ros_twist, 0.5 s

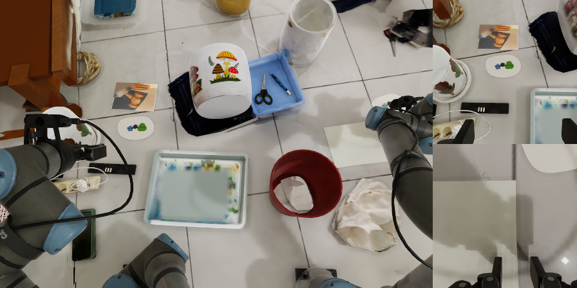R 559 -631 26, 0 0 -100, 18 -98 0, 32. L 373 369 432, 47 0 -89, -1 -100 0, 88. Camera 147 4 1117, 33 4 -94, 2 -100 -4

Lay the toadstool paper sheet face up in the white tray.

right_twist: {linear: {x: 0.001, y: 0.002, z: -0.009}, angular: {x: 0.00, y: 0.02, z: 0.02}}
right_gripper: {position: 0.032}
left_twist: {linear: {x: 0.000, y: 0.000, z: 0.000}, angular: {x: 0.00, y: 0.00, z: 0.00}}
left_gripper: {position: 0.088}
